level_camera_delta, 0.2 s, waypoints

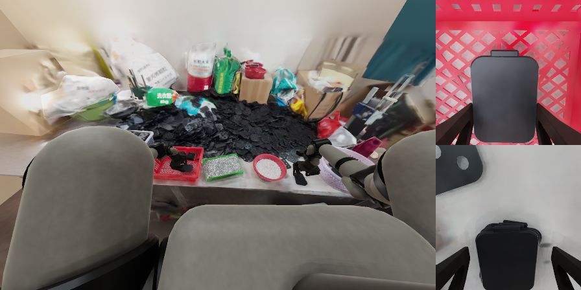R 499 651 385, 1 100 0, 100 -1 -4, 72. L -211 643 429, 25 97 -4, -7 -2 -100, 54. Base. Camera 677, 0 72 70, 100 0 0

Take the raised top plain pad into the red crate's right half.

R501505499500500500501 L500504503500500500489 B500500500
